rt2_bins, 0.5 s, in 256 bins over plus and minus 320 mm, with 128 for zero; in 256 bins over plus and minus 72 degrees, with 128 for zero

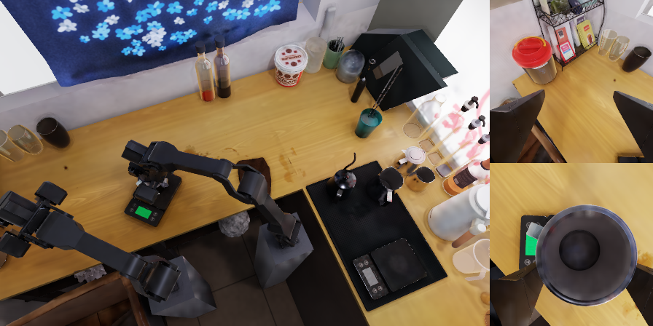R 311 139 117, 22 24 -94, 75 -66 1, 75. L 248 461 291, 55 56 -62, 71 -70 -1, 86. Camera -195 17 1143, 40 -15 -90, -36 -93 0

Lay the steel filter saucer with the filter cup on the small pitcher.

0 128 128 125 128 128 128 64 128 128 128 128 128 128 0
